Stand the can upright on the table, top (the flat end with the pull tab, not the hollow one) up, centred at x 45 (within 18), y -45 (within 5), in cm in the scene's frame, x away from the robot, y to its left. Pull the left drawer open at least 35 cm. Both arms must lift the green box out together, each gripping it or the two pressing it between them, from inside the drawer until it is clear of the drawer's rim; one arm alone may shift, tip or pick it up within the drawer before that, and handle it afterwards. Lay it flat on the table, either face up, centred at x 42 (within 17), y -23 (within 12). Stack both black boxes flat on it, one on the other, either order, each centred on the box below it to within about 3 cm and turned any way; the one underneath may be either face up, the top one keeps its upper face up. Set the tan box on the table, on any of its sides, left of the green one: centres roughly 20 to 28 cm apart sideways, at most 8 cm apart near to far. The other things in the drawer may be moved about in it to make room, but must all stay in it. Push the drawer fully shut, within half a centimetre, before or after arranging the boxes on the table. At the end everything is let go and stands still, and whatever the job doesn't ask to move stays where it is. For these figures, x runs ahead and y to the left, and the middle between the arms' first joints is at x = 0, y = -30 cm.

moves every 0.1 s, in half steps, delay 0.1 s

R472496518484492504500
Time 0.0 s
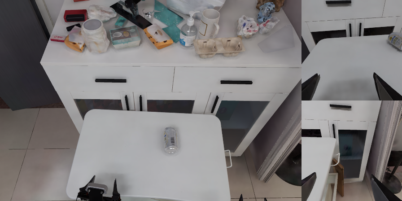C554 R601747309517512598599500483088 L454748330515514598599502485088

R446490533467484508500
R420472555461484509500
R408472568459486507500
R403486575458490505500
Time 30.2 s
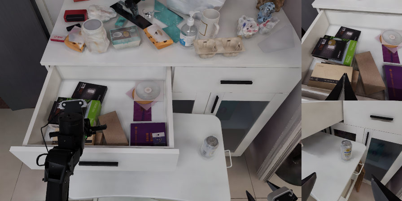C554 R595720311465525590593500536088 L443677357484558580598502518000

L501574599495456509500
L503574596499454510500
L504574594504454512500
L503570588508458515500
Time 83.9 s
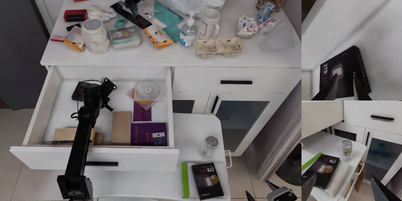C554 R595720311464525590593500537088 L443717417494555583573559466026

L502504498
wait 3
L481508511498500500500
L461512523496500501500
L455526526492500501500
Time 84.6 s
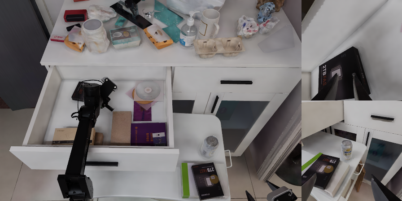C554 R595720311464525590593500537088 L443718418496555583573559465026

L452534520490500501500
L475542507490500499500
L496546499492502499500
L501554494490500499500
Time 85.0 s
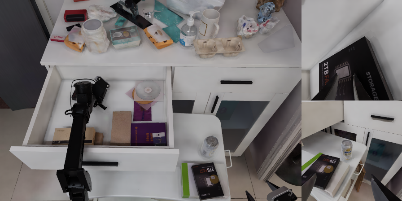C554 R595720311464525590593500537088 L434722422494558581573558464026

L503570490484500498500
L501590480473500497500
L502612471464500499500
L499616444455500498500
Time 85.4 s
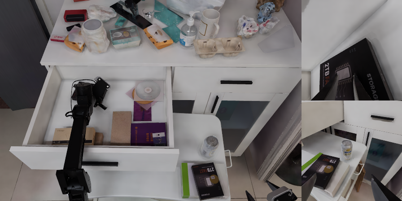C554 R595720311464525590593500537088 L434722422494555583573559466026

L495618418449498499500
L495616402445498499500
L495614400443498497500
L495612400443498497500
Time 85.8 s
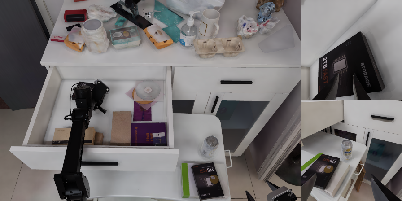C554 R595720311464525590593500537088 L435722416495558582573558464024

L497610398443498497500
L497608398445498497500
L497606398445498499500
L500500500500500500500
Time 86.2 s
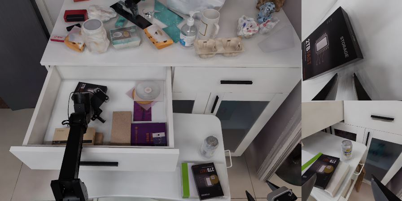C554 R595720311464525590593500537088 L434728406495569573574551457025

L500500500
hold
hold
hold
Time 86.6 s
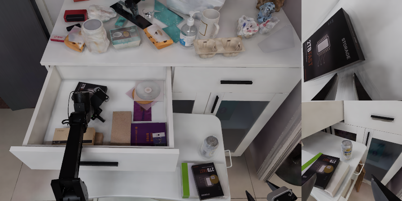C554 R595720311464525590593500537088 L434728406495568573574552456026

hold
hold
hold
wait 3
L502476500502498500474
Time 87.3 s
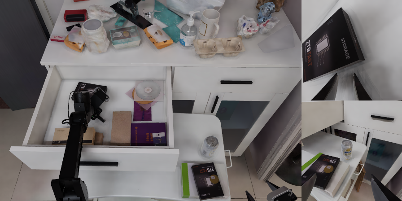C554 R595720311464525590593500537088 L434728406495569572574551456026

L502452500502498498474
L519454508508480487488
L536476513511464476500
L553492519516452470500
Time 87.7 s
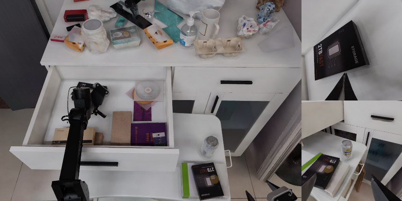C554 R595720311464525590593500537088 L437721407493567574578550463000

L554488525522446465500
L548486528523442463500
L546490528521440463500
L539490523520446467500
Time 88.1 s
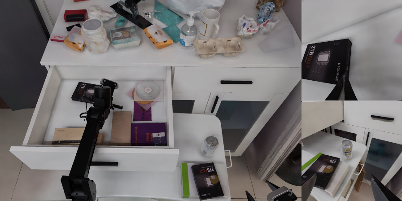C554 R595720311464525590593500537088 L448720411484562577592537490000

L532492516516452472500
L511494507510470483500
L496498499505484493500
L490498497502492498500
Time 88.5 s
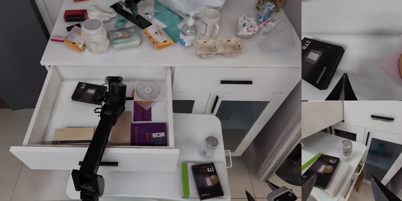C554 R595720311464525590593500537088 L456719415474558577596520518000

L488496500
L490494499
L492496499
L492500499
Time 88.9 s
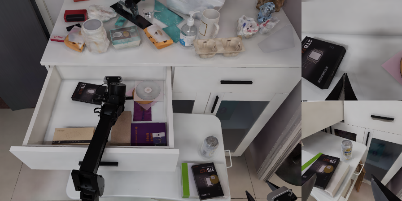C554 R595720311464525590593500537088 L456719415473557577596519519000

L492500499
L492498499
L492500499
L492500499
L492500499
L492500499
L492498499
L494496501
L496496501
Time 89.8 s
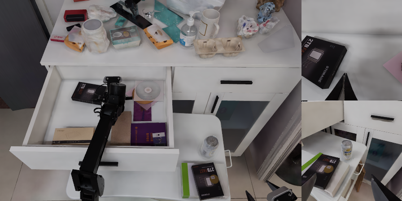C554 R595720311464525590593500537088 L455719415472558577596520520000

L498496500
L498498500
hold
L496496501
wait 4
L483498506498512512526
L465498513495526523526
L462498515495536527518
L460490515497538527500
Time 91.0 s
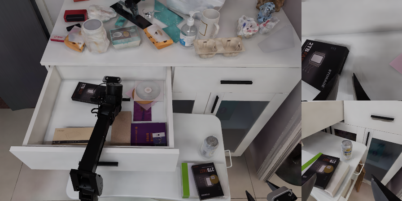C554 R595720311464526590593500537088 L453720416473558577596526514023

L466486515497540527500
L474490514495542527500
L472494514495542527500
L470494514495540527500
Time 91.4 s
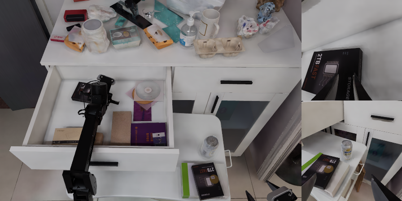C554 R595720311464526590593500537088 L441720419482557580590543490026

L470496516495540527500
L472504514493542527500
L485530506490532517500
L496548499489522509500
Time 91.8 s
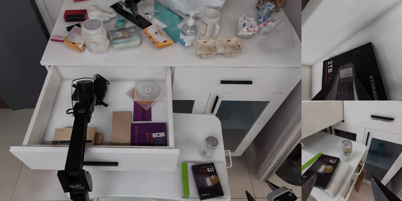C554 R595720311464526590593500537088 L434720421490558581577556470026

L507560495488512504500
L511566492488508500500
L512586482475506497500
L511606474465506496500
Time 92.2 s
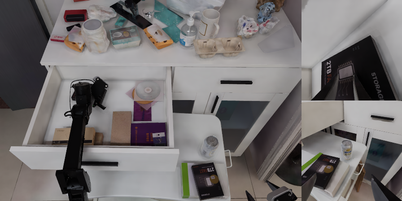C554 R595720311464526590593500537088 L433722422492556582574559467026

L507612447457504497500
L504614423451502496500
L504614407447502497500
L505612402445502497500
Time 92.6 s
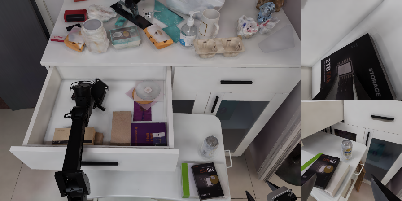C554 R595720311464526590593500537088 L433722419492557582574558466025

L505610402445502497500
L503608403445504497500
L503606401445504497500
L507606398445504495500
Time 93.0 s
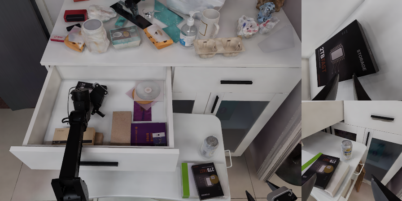C554 R595720311464526590593500537088 L433724409493564576574555461025

L507582432461504495500
L506564453469502498500
L509512489492504499500
L510460515512506498500
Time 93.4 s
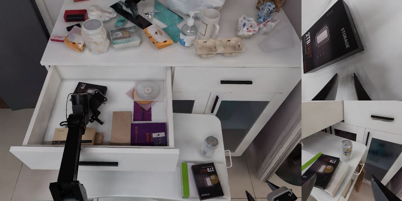C554 R595720311464526590593500537088 L432728402493571570574551456025

L515448524514502496475
L523436533513498494474
L540464527510480483488
L551496520509464473500
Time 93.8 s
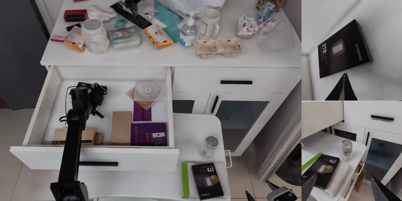C554 R595720311464526590593500537088 L434719406493566575575553460000

L557508521514454466500
L554500527520450465500
L550496528520448465500
L550496526520448465500
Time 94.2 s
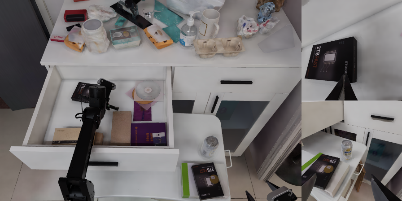C554 R595720311464526590593500537088 L445719411483561577591539489000

L543494521518454467500
L536498515514460472500
L519502506506474483500
L506504499501488494500
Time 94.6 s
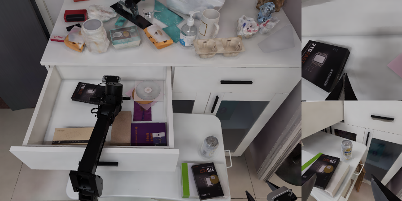C554 R595720311464526590593500537088 L454718415472557578596522518000

L498502498
hold
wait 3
L484504504497512508526
L471506508494526517526
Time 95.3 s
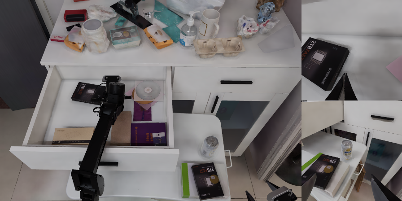C554 R595720311464526590593500537088 L454718415471557577596521521000

L465502513493536523518
L464488515497538527500
L468486514497540527500
L476490513497542527500
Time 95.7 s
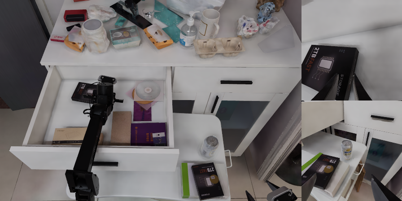C554 R595720311464526590593500537088 L445721418477558578594535502026

L473492512495542527500
L471492512495542527500
L472494514495542525500
L472506514493542525500
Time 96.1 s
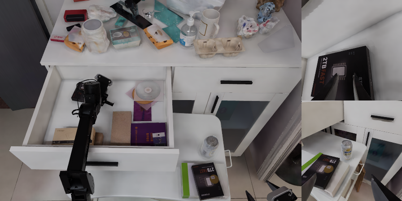C554 R595720311464526590593500537088 L437719420486557581585549480026

L485532506488532520500
L498548498487522512500
L509556495488514504500
L511566491486510500500
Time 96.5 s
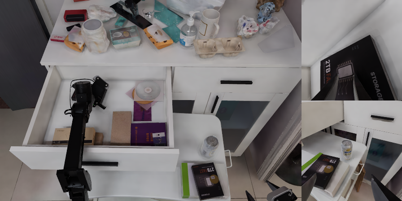C554 R595720311464526590593500537088 L433722421492559580575557466026

L512588482475506497500
L513608472467506496500
L507612447459504495500
L504616423451502496500
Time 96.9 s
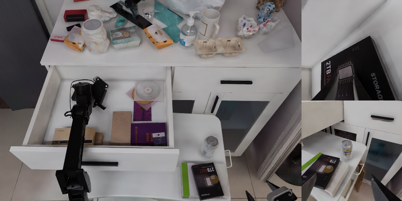C554 R595720311464526590593500537088 L433722422492557582574558467025

L504616407445502497500
L505612400443502497500
L505610400445504495500
L503608401445504495500
